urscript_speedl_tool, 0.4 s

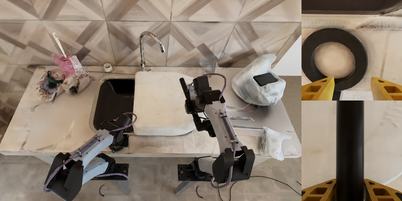R 206 779 452, -5 93 37, 98 -2 18, 26. L -164 937 328, -2 99 15, 100 2 1, 41. Camera 979, 0 84 54, 100 0 0

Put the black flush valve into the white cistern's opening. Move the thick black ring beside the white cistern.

speedl(in_tool([0.050, -0.127, 0.023, 0.29, -0.01, -0.64]), a=5) # right
rq_move(222) # right
speedl(in_tool([-0.004, -0.026, -0.120, -0.20, -0.18, -0.60]), a=5) # left
rq_move(140) # left
